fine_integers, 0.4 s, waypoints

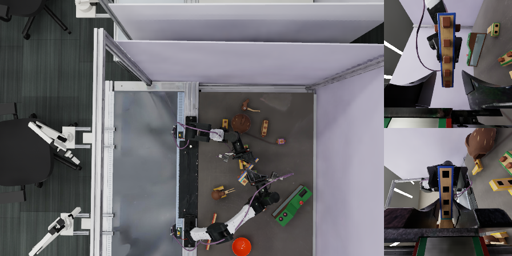R 323 100 234, -33 94 -9, 1 -10 -100, 31. L 342 134 227, 35 -93 11, 2 -11 -99, 68. Camera 56 289 2009, -3 2 -100, 100 1 -3
32279,10009,23350,-16515,-2671,2727,3125,34250,13380,22724,-3674,19055,-21453,6759

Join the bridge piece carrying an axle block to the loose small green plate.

32282,10009,23353,-16515,-2671,2726,0,34375,12998,23163,-3307,19056,-21505,6782
